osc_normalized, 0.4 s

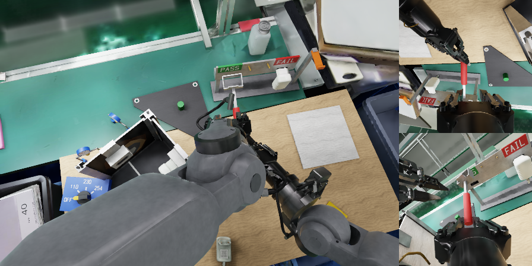R 575 66 123, 65 68 -34, 45 -70 -55, 18. L 588 100 201, 59 2 -81, -30 93 -20, 36. Camera 363 114 768, 28 7 -96, 23 -97 0

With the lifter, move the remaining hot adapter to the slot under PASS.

[0.018, 0.144, 0.041, -0.013, -0.091, -0.017, 1.00, 0.001, 0.003, 0.003, 0.001, 0.002, 0.002, 0.18]
